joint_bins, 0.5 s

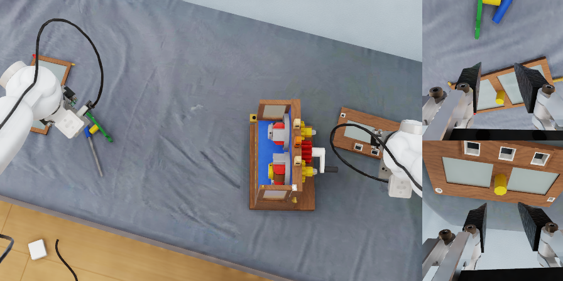R joints 17 67 -105 61 -49 10 -21, 640 -191 79, 47 3 -88, -14 99 -4, 33. L joints 25 -34 29 -64 38 -13 48, 495 519 87, 25 10 -96, -88 44 -18, 34. Camera 85 59 1417, 31 9 -95, 27 -96 0

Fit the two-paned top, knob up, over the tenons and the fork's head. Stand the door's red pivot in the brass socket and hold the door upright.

116 128 140 125 135 113 115 89 123 119 138 146 172 123 111 87
